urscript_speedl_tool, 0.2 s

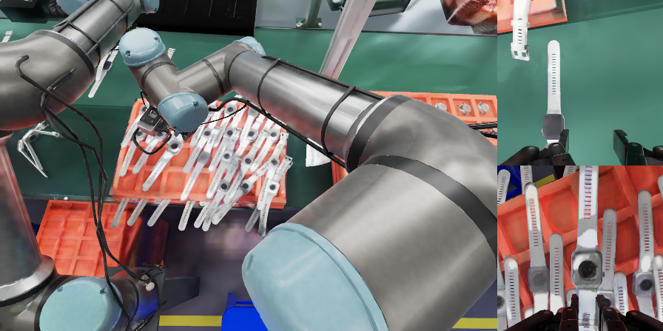R -193 641 366, -1 100 0, -89 -1 45, 21. L -387 667 713, 4 100 -1, -98 4 20, 53. Camera 755, 0 92 39, 100 0 0

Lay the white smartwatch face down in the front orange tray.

speedl(in_tool([0.001, -0.001, 0.007, 0.04, -0.03, 0.00]), a=5) # right
rq_move(255) # right
speedl(in_tool([-0.003, -0.001, 0.008, -0.06, -0.01, 0.01]), a=5) # left
rq_move(103) # left
